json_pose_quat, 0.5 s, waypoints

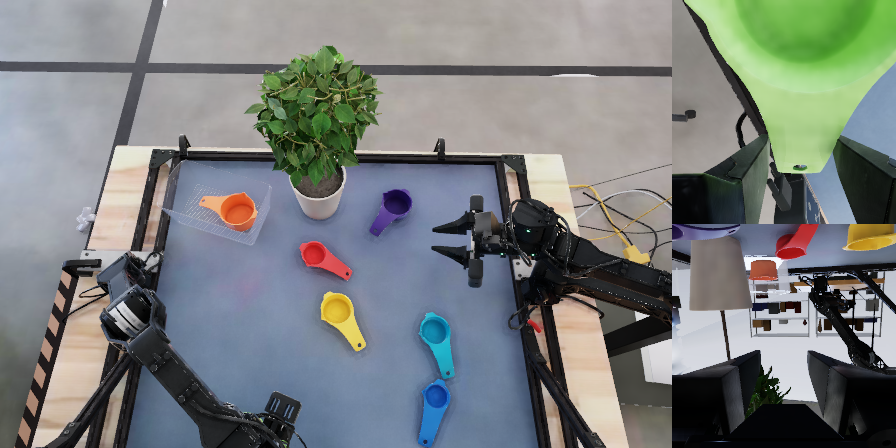R 66 -211 170, 12 96 -25, -99 13 3, 38. L -336 103 75, -6 -15 -99, 93 -37 1, 34. Camera -314 1 1035, 43 0 -90, 2 -100 1
{"right": {"position": [0.066, -0.211, 0.170], "rotation": [0.454, -0.513, 0.600, 0.413], "gripper": 0.038}, "left": {"position": [-0.336, 0.103, 0.075], "rotation": [0.048, 0.826, 0.558, -0.066], "gripper": 0.034}}

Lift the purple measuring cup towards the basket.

{"right": {"position": [0.167, -0.188, 0.133], "rotation": [0.298, -0.653, 0.649, 0.250], "gripper": 0.030}, "left": {"position": [-0.209, 0.153, 0.116], "rotation": [0.004, 0.630, 0.777, -0.010], "gripper": 0.000}}
